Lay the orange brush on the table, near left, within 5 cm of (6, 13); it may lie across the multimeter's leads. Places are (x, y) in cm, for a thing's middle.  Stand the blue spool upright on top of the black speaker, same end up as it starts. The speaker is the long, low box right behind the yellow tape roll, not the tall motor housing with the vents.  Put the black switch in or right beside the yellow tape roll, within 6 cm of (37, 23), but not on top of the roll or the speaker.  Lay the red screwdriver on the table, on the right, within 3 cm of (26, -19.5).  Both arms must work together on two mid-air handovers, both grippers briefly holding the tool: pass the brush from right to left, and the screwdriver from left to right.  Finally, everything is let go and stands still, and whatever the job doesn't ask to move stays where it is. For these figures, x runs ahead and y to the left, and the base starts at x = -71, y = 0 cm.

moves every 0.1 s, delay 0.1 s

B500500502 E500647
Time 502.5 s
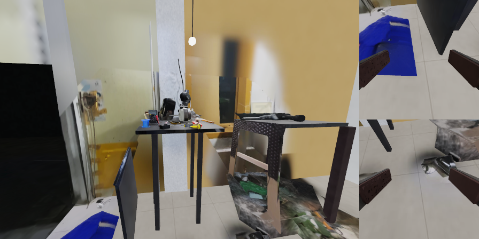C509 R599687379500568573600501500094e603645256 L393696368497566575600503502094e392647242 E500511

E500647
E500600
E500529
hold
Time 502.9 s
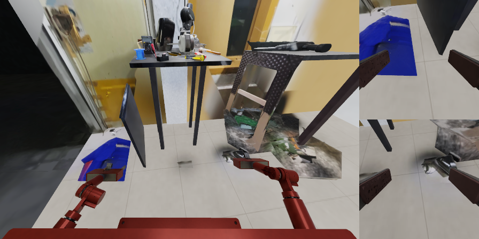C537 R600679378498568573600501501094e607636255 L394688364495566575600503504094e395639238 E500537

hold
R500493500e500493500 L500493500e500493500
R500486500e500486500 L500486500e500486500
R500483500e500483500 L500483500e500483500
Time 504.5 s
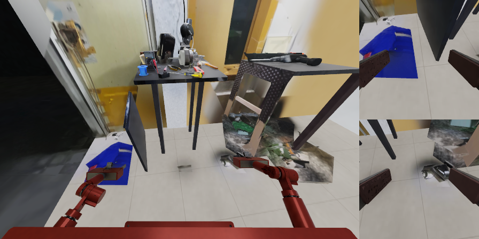C537 R604676377499568573600501500094e609634254 L398685366496566575600503503094e398636240 E500537

R500482500e500483500 L500482500e500483500
R500482500e500482500 L501482500e500482500
R500483500e500482500 L501483500e500482500
R500482500e500482500 L500483500e500482500
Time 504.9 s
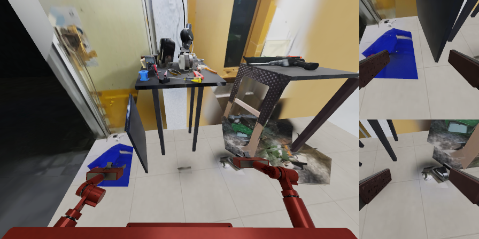C537 R601680376500568573600501499094e606638253 L395689365497566575600503502094e394640240 E500537

R500483500e500483500 L500482500e500483500
R500483500e500483500 L500482500e500483500
R500482500e500482500 L500483500e500482500
R500482500e500482500 L500483500e500482500
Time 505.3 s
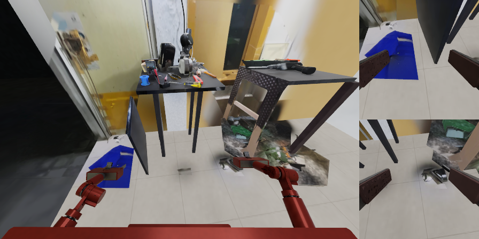C538 R601678377499568573600501500094e606636254 L395687366496566575600503503094e394638240 E500537

R500483500e500483500 L500482500e500482500
R500483500e500483500 L500482500e500483500
R500482500e500482500 L500483500e500482500
R500482500e500482500 L500483500e500482500
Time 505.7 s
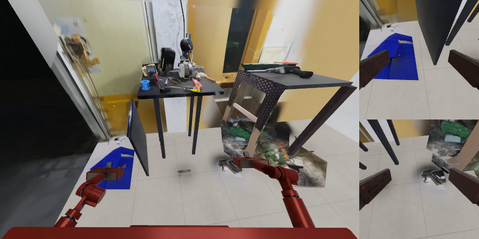C538 R602677376499568573600501500094e606635253 L395687364496566575600502503094e395638239 E500537

R500482500e500482500 L500482500e500482500
R500482500e500483500 L500482500e500483500
R500483500e500483500 L500482500e500483500
R500483500e500482500 L500483500e500482500
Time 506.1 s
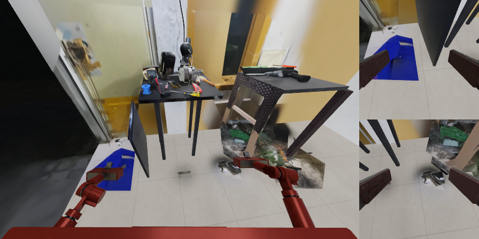C537 R603679377499568573600501500094e608637253 L397688366496566575600502503094e396639240 E500537

R500482500e500482500 L500483500e500482500
R500482500e500482500 L500482500e500482500
R500482500e500482500 L500482500e500482500
R500482500e500483500 L500483500e500483500
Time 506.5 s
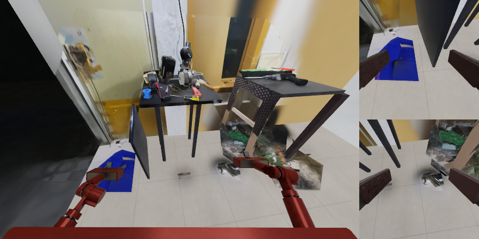C538 R602677376499568573600501500094e607635253 L396686365496566575600502503094e395637239 E500537

R500483500e500483500 L500483500e500483500
R500483500e500482500 L500482500e500482500
R500482500e500482500 L500482500e500482500
R500482500e500482500 L500483499e500482499
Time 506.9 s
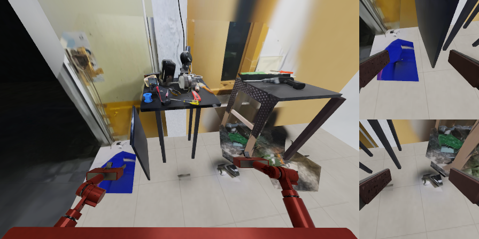C538 R604678375499568573600501501094e610636252 L398687362495566575600502504094e399638236 E500537

R500483500e500483500 L500483500e500483500
R500483500e500483500 L500482500e500483500
R500482500e500482500 L500482500e500482500
R500482500e500482500 L500483500e500482500
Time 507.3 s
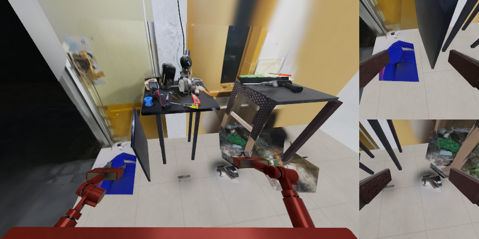C538 R599678375499568573600501500094e604636252 L393687363496566575600502503094e393638237 E500537

R500483500e500482500 L500483500e500482500
R500483500e500483500 L500482500e500482500
R500482500e500483500 L500482500e500483500
R500482500e500483500 L500483500e501483500
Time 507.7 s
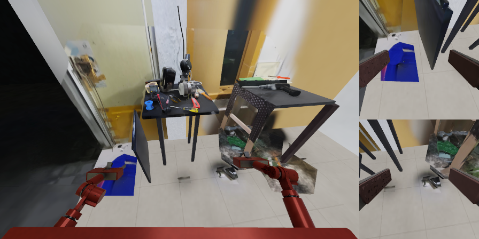C538 R602679376499568573600501500094e608637253 L396688364496566575600502503094e396639238 E500537

R500482500e500482500 L500483500e500482500
R500482500e500482500 L501482500e500482500
R500483500e500482500 L500482500e500482500
R500483500e500482500 L500482500e500482500
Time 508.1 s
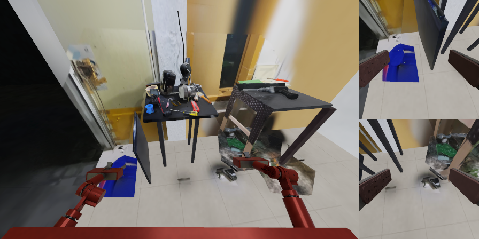C537 R600677375500568573600501499094e603635252 L394686366497566575600503501094e392637241 E500537

R500482500e500482500 L500482500e500482500
R500482500e500483500 L500483500e500483500
R500482500e500483500 L500483500e500483500
R500483500e500482500 L500482500e500482500
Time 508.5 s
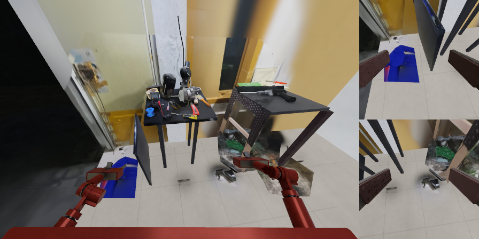C538 R606679371500568573600501500094e610637248 L400689361497566575600503502094e398640235 E500537

R500485500e500485500 L500484500e500485500
R499491500e500492500 L500492500e500492500
Re499495499 Le501495500
Re499498500 Le500498500
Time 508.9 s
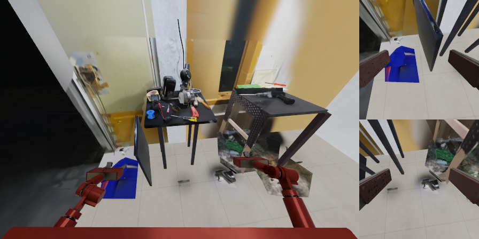C538 R598680376500568573600501499094e603639253 L392690366497566575600503502094e391641241 E500537

Re500499500 Le500499500
Re500499500 Le500499500
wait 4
R498496501 L505493501499501500500
R496492502500499500500 L509486502499503500500
R491484504499497500500 L516475505498505500500
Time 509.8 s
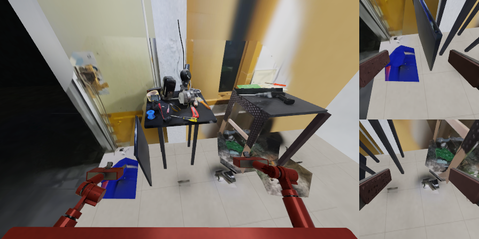C538 R598680376500569573600501500094e602639254 L394689366498567574600503501094e390641242 E500537

R488477506499497500500 L523466506496506500500
R485469508499496500492 L528457508496508500500
R481464509499495500492 L532452509496510500500
R479460511499495499493 L534449509495510500500
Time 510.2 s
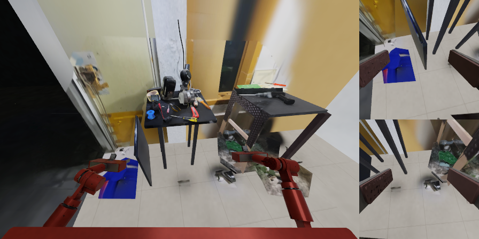C538 R593669379496570571600501505088e602637261 L405673369506571570599502490094e388640252 E500537

R478459512499494499495 L534449508495510501500
R478457512499494500493 L535449506496510501500
R479457511499495500494 L536450503495510500500
R478457511499494500493 L538451501495511500500
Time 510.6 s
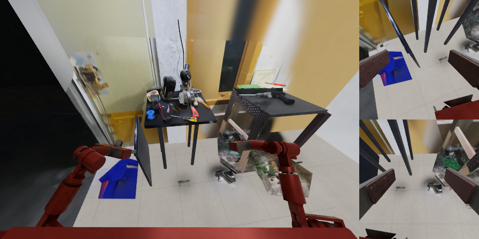C538 R583652384490571569599501513080e599632274 L420652371515576563597502474094e389633273 E500537

R478458511499494499495 L539451499496511500500
R478457512500494499494 L540452496495512502500
R478457512499494500494 L541452494494514504500
R479458511499495500493 L541454490495515504500
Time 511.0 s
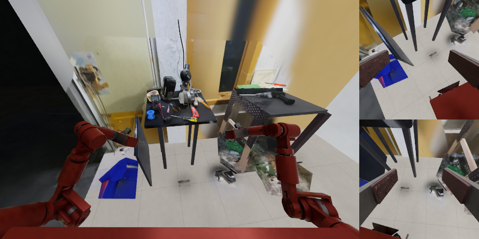C538 R574634388485573567598500522071e596623288 L437631370524582553590501457094e397621293 E500537

R478457511499494500495 L542455488495515503500
R480462510499495500495 L542458486495514503500
R483467508500496500495 L541459484495514504500
R488475506500497499500 L535466486495512503500
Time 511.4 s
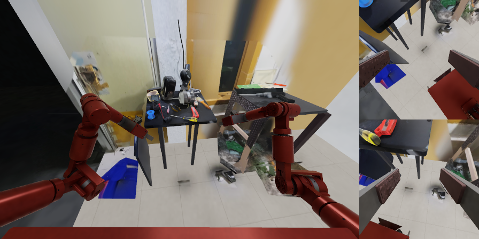C538 R565617393480574564596500530064e592611300 L455613364530587539579501438094e409604307 E500537

R491481505500497499500 L528472489497509502500e508465517
R494488503 L518482492498506502500e496474512
R497493502e491495503 L509491496499503501500
R499497501e492498501 L504495498
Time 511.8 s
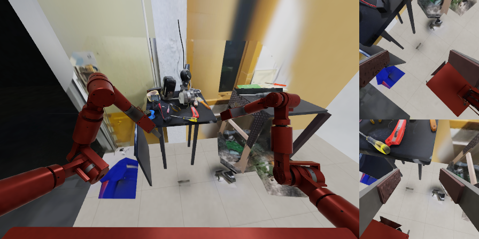C538 R562611395478574564594499533063e590605304 L465603359531590531570500429094e414591313 E500537

L501498499
Le496497502
hold
B505500500
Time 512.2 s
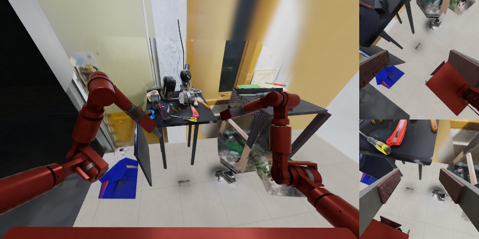C538 R561610395478574564594500533063e588605305 L466603359531590531570500429094e413590314 E500537

B510501500
B515502500
B517502500
B518503500
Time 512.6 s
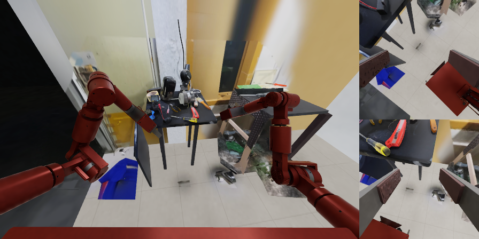C538 R561610395478574564594500533063e588605305 L466603359531590531570500429094e413590315 E500537

B518503500
B518503500
B518503500
B518503500
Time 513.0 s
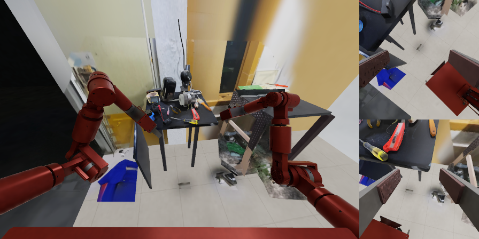C537 R563610395477574563594500535063e592605306 L468603358531590531571500430094e416590312 E500537

B518503500
B518503500
B518503500
B518503500
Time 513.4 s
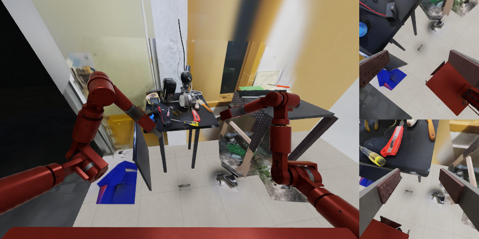C538 R563610394478574563594500534063e591605304 L468602358531590531571500429094e415589312 E500537

B518504500
B518504500
B518504500
B518503500
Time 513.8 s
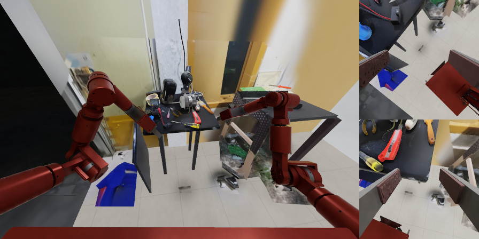C537 R563608395478574563594500534063e590602305 L468600358531590531571500429094e415587313 E500537

B518503500
B518503500
B518503500
B519503500
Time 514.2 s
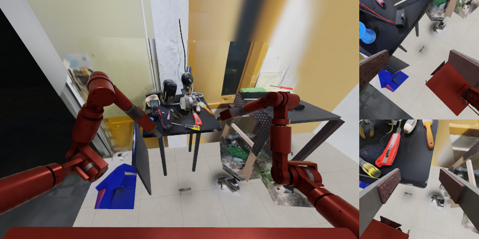C538 R562610395477574563594500535063e591604305 L468602357531590532572500430094e416589311 E500537

B519503500
B518503500
B518503500
B518503500
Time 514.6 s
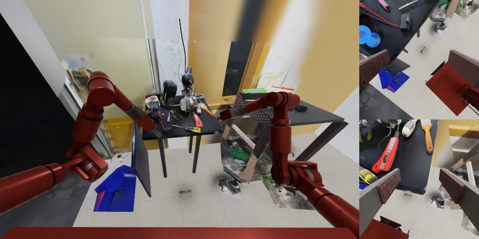C537 R565607394478574563594500534063e593602304 L470599357531590531571500429094e417586312 E500537

B518503500
B518504500
B518504500
B518504500
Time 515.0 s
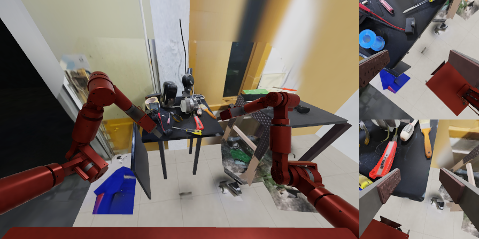C537 R564608394477574563594500534062e592603305 L469601357531590531571500430094e416588312 E500537

B518503500
B518503500
B518503500
B518503500
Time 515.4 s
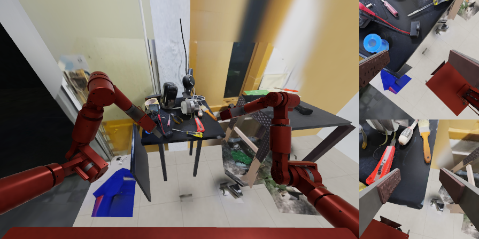C538 R565608394478574563594500534062e593603304 L470600358531590531571500429094e417587312 E500537

B518503500
B518503500
B518503500
B518503500
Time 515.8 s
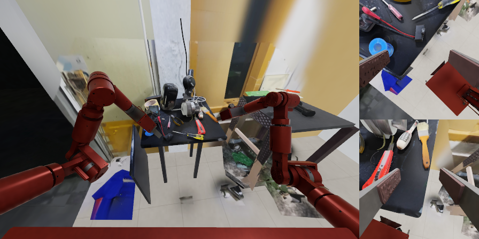C538 R566608392478574564594500533062e593602302 L471600357531590531570500429094e418587312 E500537

B518503500
B518503500
B518504500
B518504500
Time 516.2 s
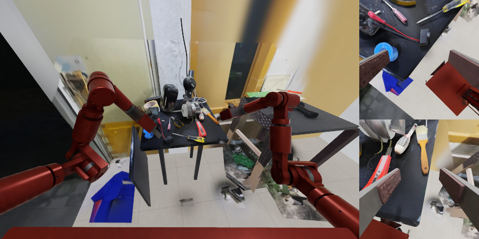C538 R562608394478574564594500533062e589603304 L467600359531590531570500429094e414587314 E500537

B519504500
B519503500
B519503500
B518503500
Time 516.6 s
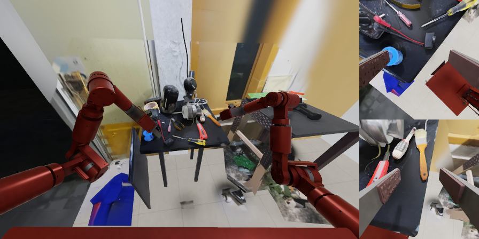C538 R563608396478574563594500533062e590603305 L468601359531590531570500429094e415587314 E500537

B518503500
B518503500
B518503500
B518503500
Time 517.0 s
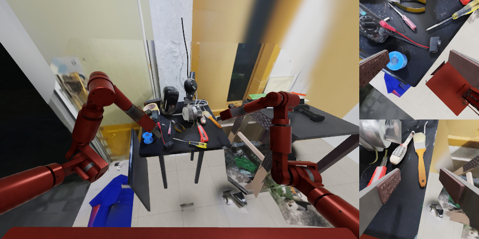C538 R564607395477574563594500534062e592602305 L469600357531590531571500430094e416586312 E500537

B518503500
B518503500
B518503500
B518503500
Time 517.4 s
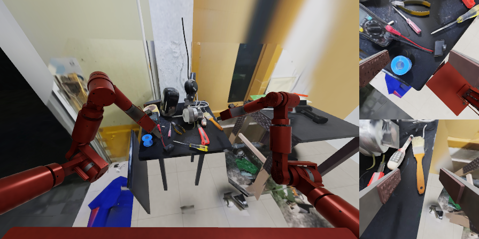C538 R564608394478574563594500534062e592603304 L469600358531590531571500429094e416587312 E500537

B518504500
B513503500
B508502500
hold
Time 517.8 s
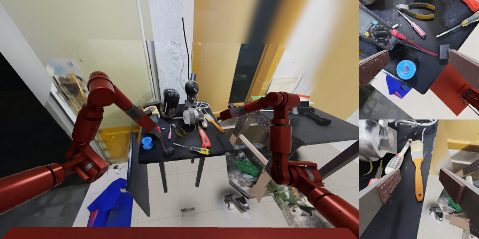C538 R562606391478574563594500533062e589601301 L467599355531590531570500429094e414586310 E500537

hold
hold
hold
R499509499497499500491
R499518499496499499491
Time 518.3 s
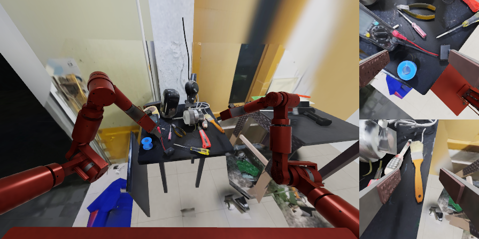C538 R565608395477575562594500535060e594602305 L471600358531590531571500430094e418587312 E500537

R499528500494499498486
R498535500493498498488
R498527500494498498490
R499517500496499498493
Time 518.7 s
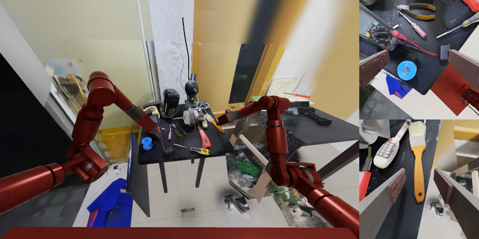C538 R565620395478580555593501537043e594603304 L471600358531590531571500430094e418587312 E500537

R500508500
Re495501499
Re495500499
hold
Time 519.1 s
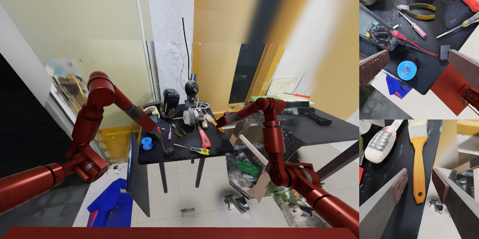C538 R565623395479582553593500538039e593603304 L471600358531590531571500430094e418587312 E500537

hold
hold
R500501500
R500503500
R500504499
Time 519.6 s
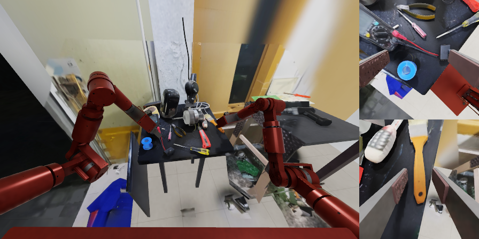C538 R565624395478582553593500537039e592603304 L471600358531590531571500430094e418587312 E500537

R499504499
R499503500
R500503500
R500504500
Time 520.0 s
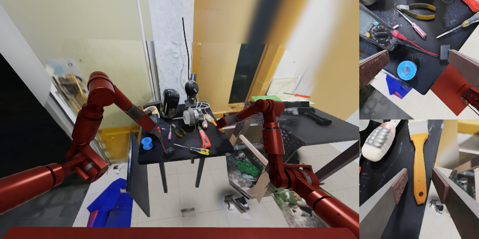C538 R565625395478582553593500537039e592604303 L471600358531590531571500430094e418587312 E500537

R500504500
R500504500
R500504500e493503497
R500504500e493503497
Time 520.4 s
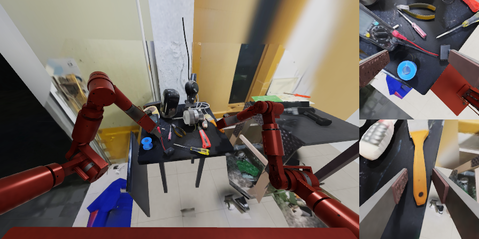C538 R565627395479582553593500537039e592605303 L471600358531590531571500430094e418587312 E500537

R499504499
R500500500
R500500500
hold
